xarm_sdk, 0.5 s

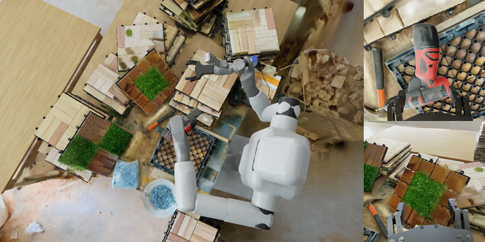R 469 -332 311, 93 25 -26, 26 -97 0, 72. L 419 -59 159, -4 -9 -100, -87 50 0, 72. Camera 364 106 1470, 5 -16 -99, -96 -29 0
right.set_servo_cartesian([469.2, -332.2, 311.5, 179.5, -74.9, 15.6])
right.set_gripper_position(850)
left.set_servo_cartesian([418.9, -58.8, 158.5, -179.7, -5.7, -119.7])
left.set_gripper_position(850)

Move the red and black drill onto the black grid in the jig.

left.set_servo_cartesian([418.8, -63.3, 158.4, -180.4, -4.9, -120.7])
